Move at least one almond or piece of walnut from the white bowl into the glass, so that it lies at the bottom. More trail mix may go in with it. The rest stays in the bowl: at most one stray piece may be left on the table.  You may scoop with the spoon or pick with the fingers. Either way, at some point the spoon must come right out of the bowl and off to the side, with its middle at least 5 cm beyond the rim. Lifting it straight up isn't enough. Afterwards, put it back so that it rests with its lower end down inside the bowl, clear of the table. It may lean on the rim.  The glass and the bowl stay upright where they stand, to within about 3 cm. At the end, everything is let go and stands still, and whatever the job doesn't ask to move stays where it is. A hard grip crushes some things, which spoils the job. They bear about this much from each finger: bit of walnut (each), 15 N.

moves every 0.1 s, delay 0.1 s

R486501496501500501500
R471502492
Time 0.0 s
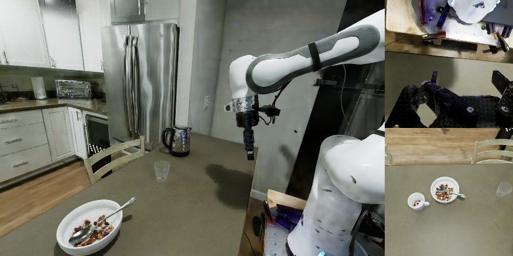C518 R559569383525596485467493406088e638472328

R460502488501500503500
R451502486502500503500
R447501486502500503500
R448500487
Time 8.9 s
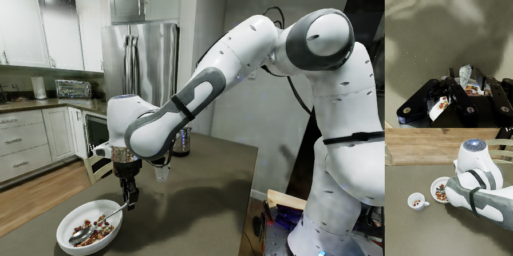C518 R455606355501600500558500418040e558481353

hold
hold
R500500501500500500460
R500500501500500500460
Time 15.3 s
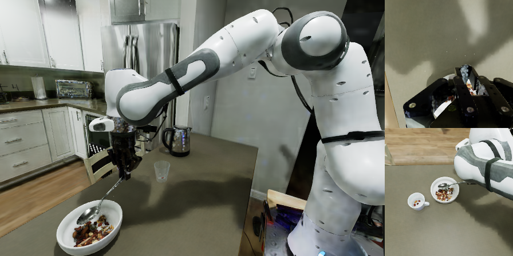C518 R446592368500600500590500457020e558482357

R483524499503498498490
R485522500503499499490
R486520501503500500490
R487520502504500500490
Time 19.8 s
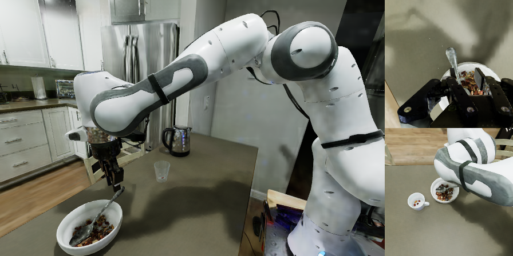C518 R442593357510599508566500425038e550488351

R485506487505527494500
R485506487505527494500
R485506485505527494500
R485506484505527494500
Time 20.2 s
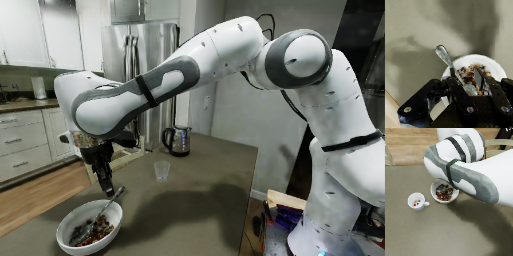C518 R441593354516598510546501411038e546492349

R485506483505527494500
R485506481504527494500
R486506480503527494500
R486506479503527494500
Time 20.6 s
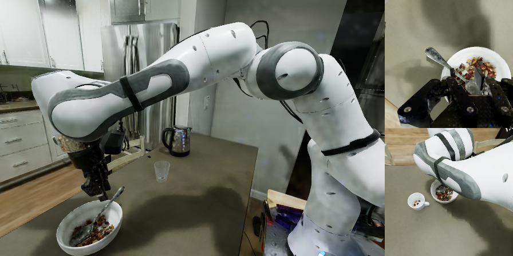C518 R439593349523597510521506402038e541498346

R487507480503527494463
R487508480503527494463
R488510482503527494465
R490512483503527495474
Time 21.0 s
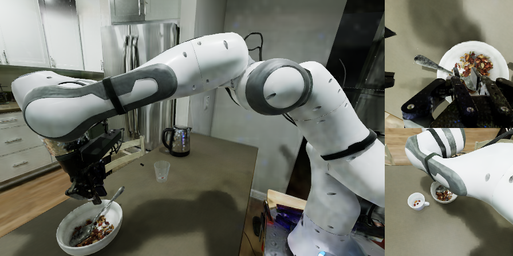C518 R438593345530595508494510401017e536505344

R493519486502520496484
R497523488501512497493
R500523490500507497500
R500521491499504498500
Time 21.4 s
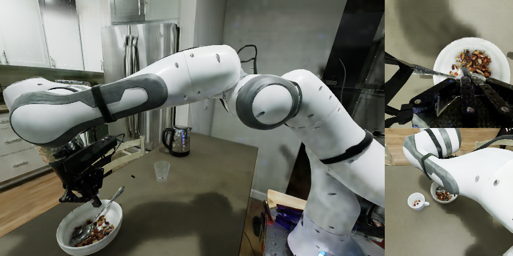C518 R438598343533594506478513403000e533511343

R500518492498503499500
R499516492
R500516493
R501516493
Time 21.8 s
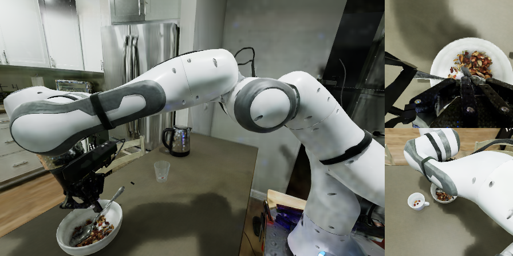C518 R438601342534594505477513404000e532512342

R502517493
R502515493
R501511493
R500508494
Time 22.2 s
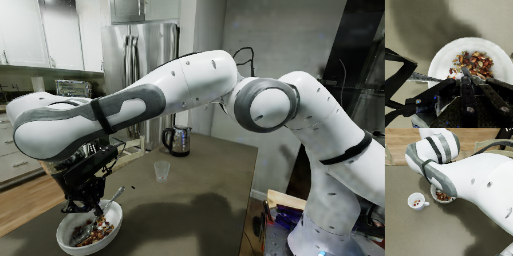C518 R439604342534594505477513404000e532512342

R500506494
R499506494
R500506494
R499505495
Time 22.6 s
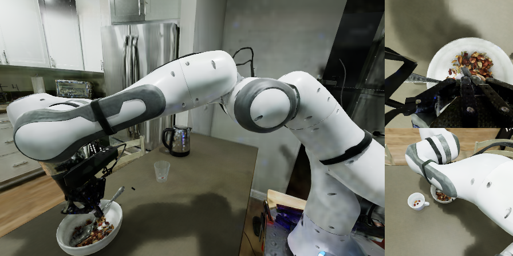C518 R439604341534594504476512404000e532512342

R499504497
R499503498
R499502499
R498501500
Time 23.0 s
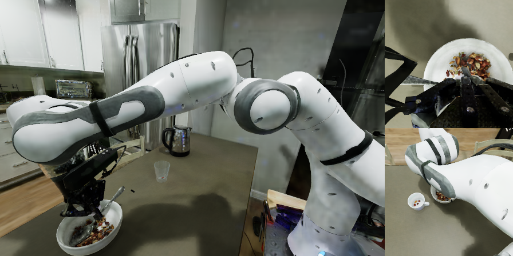C518 R439606340534594503476512404000e532512342

hold
hold
hold
hold
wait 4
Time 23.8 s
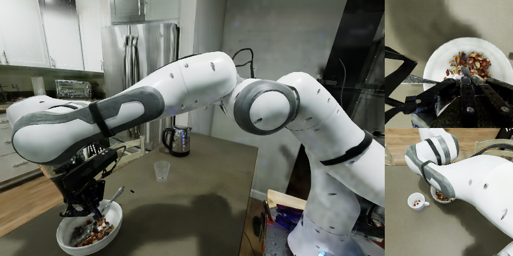C518 R438605340534594503476512404000e532513342

hold
hold
hold
R502499500
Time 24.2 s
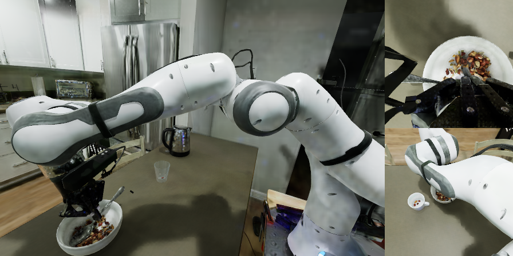C518 R438606340534594503476512404000e532513342

R502499500
R506507501500499499500
R510516501500497500500
R513523502499496500500
R514526503499495501500
R514521503499494501500
R513515504499494501500
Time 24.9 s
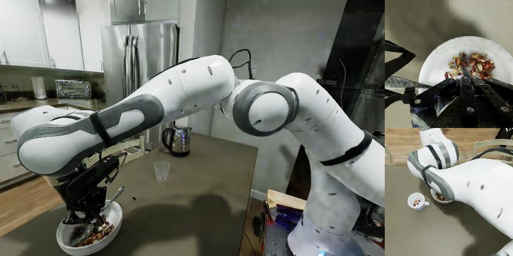C518 R440613340534594503477512403000e532513342

R513510505499494501500
R512507505499495501500
R512505505499495501500
R512504506499495501500
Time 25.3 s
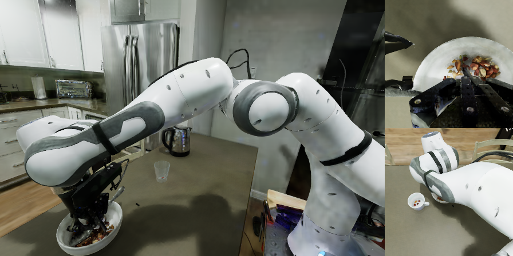C518 R441617340534594503480511403000e532513342

R511502506500495502500
R512503506500496501500
R513506506500496501500
R513505506500496500500
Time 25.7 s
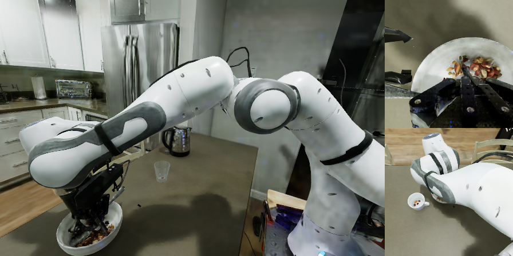C518 R441618340533594503481510402000e532512342

R512505506500496500500
R512505506500497500520
R512505506500497500520
R512505505500497500518
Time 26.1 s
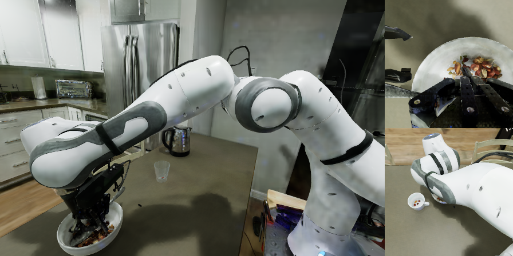C518 R442618340533594503481510402015e533511342

R511506504500497500509
R510506503500496500500
R511506503500497500500
R512505503
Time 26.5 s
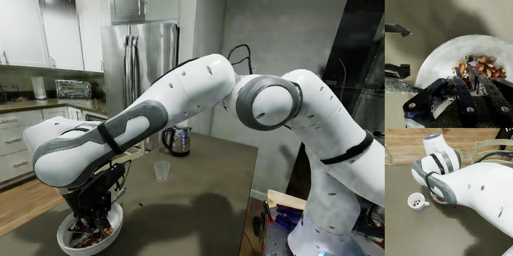C518 R442618340531595503482509402020e533510342

R512505503
R510505502
R507505501
R504505501
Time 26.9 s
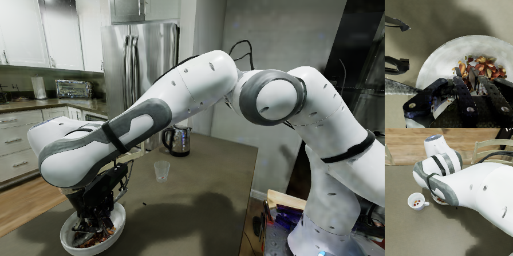C518 R444618341532595504483510402020e534508342

R502505500
R501505500
R501505500
R501505500
R500505500
R500505500
R500505500
R500505500
R500497500
R500490499
R501489499502504499500
R503488499503508499500
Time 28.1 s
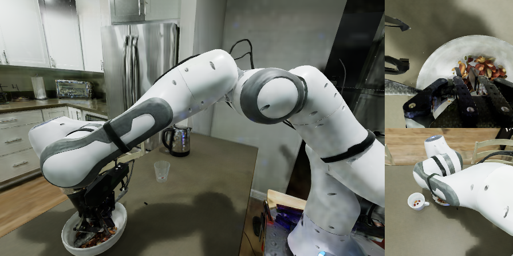C518 R445618341532595504484510402020e535507343

R505490499505513499480
R507491499506516500480
R507492499505515500482
R504494499505513500492
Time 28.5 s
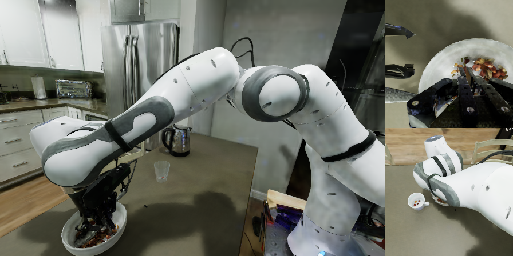C518 R447617341533594504474513404000e535506343

R501496499504511501500
R498496498503509501500
R496495498502507501500
R495493497502505501500
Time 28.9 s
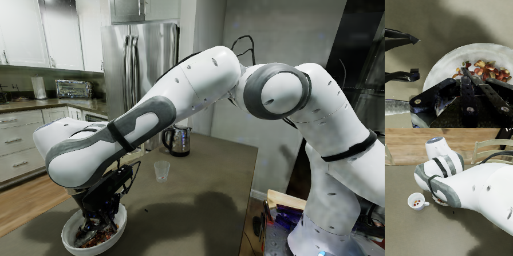C518 R448618342533594504468515406000e536505342

R495493497502505501500
R495493497502504501500
R495494496501503501500
R496495496
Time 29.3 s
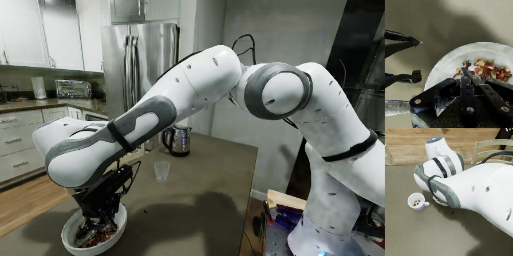C518 R448617341533594505466517408000e536504342

R497497497
R497499499
R498500500
hold
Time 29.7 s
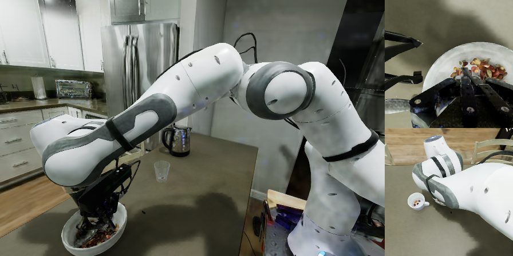C518 R447616341532595505465516408000e536504341

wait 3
R500502500
R500502500
hold
hold
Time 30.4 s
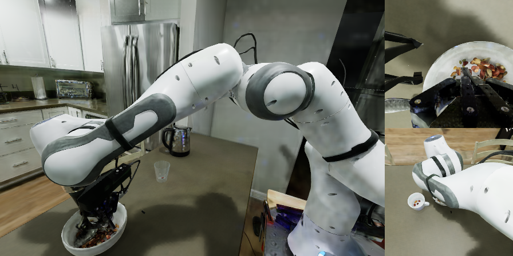C518 R447616341532594505464517408000e536505341

hold
hold
hold
hold
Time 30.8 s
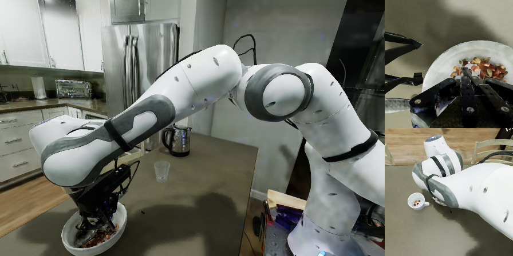C518 R447616341533594505465517408000e536505341

R502499503500498500500
R503499505500497500500
R503498506500496500500
R503499506500496500500
R503500506500497500500
R503500506
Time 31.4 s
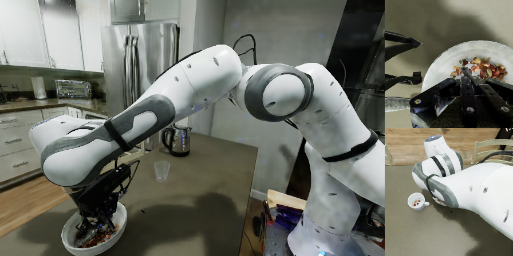C518 R447616341533594505466516407000e536505341

R503500506
R503500506
R503500506
R503500505
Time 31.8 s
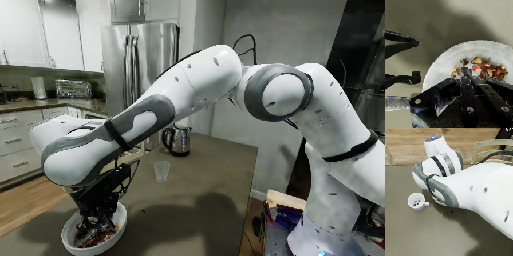C518 R447616342533594504467516407000e536505341

R503500504
R503500503
R503500501
hold
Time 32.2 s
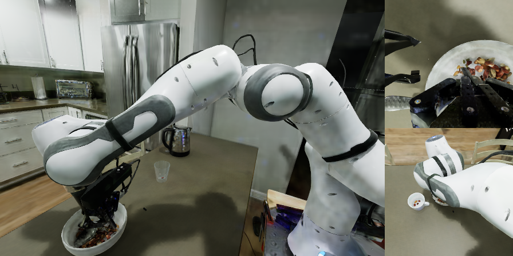C518 R447617343533594505468517407000e536505342

hold
R500498499
R499498499
R499499499
